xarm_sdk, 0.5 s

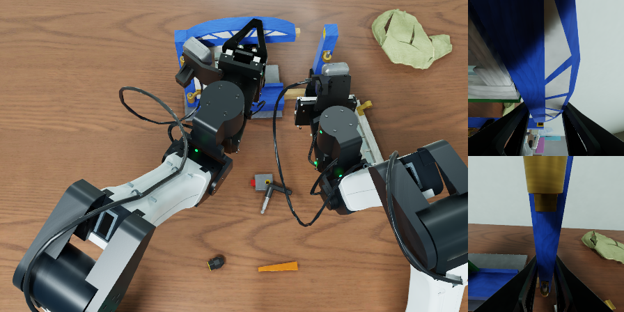R 481 -119 112, 98 5 -18, 5 -100 0, 20. L 473 4 251, 96 -29 1, -1 0 100, 43. Camera 34 36 901, 34 0 -94, 0 -100 0
right.set_servo_cartesian([480.6, -119.0, 111.8, 179.3, -79.9, 3.4])
right.set_gripper_position(187)
left.set_servo_cartesian([472.9, 3.6, 251.1, 89.6, -0.1, 73.4])
left.set_gripper_position(400)

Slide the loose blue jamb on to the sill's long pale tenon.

right.set_servo_cartesian([480.7, -111.6, 112.9, 179.6, -79.9, 3.1])
right.set_gripper_position(0)
left.set_servo_cartesian([472.9, 3.6, 251.2, 89.6, -0.1, 73.4])
left.set_gripper_position(0)
